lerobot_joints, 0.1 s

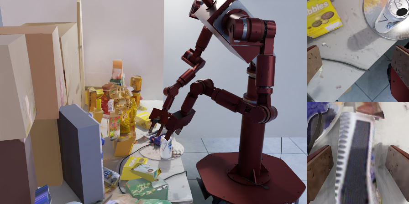R joints 153 -72 -137 -59 49 23 -30, 329 -175 22, 47 43 -77, 68 -73 1, 54. L joints 41 74 -44 -111 -12 76 -4, 286 240 201, 30 -30 -90, -72 -70 -1, 74. Camera 537 1776 934, -10 -93 -34, -99 10 0
{"right_j1.pos": 152.6, "right_j2.pos": -71.8, "right_j3.pos": -137.0, "right_j4.pos": -58.8, "right_j5.pos": 49.1, "right_j6.pos": 23.0, "right_j7.pos": -29.6, "right_grip.pos": 73, "left_j1.pos": 40.8, "left_j2.pos": 74.1, "left_j3.pos": -43.7, "left_j4.pos": -110.8, "left_j5.pos": -11.5, "left_j6.pos": 75.8, "left_j7.pos": -3.9, "left_grip.pos": 100}

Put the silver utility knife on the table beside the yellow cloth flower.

{"right_j1.pos": 152.2, "right_j2.pos": -73.0, "right_j3.pos": -135.7, "right_j4.pos": -57.6, "right_j5.pos": 48.9, "right_j6.pos": 22.6, "right_j7.pos": -30.6, "right_grip.pos": 16, "left_j1.pos": 40.8, "left_j2.pos": 74.1, "left_j3.pos": -43.7, "left_j4.pos": -110.8, "left_j5.pos": -11.5, "left_j6.pos": 75.8, "left_j7.pos": -3.9, "left_grip.pos": 99}
